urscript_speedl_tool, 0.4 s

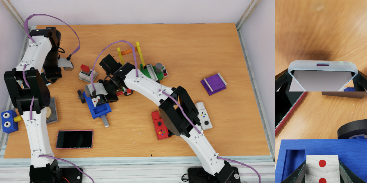R -172 807 306, -67 67 -31, -42 0 91, 36. L -404 825 442, -34 92 -17, 44 0 -90, 75. Camera 863, 1 92 40, 100 -1 0

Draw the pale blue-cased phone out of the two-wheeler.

speedl(in_tool([0.001, -0.001, 0.000, 0.00, 0.00, 0.00]), a=5) # right
rq_move(187) # right
speedl(in_tool([0.010, 0.002, 0.025, 0.01, 0.00, 0.00]), a=5) # left
rq_move(78) # left
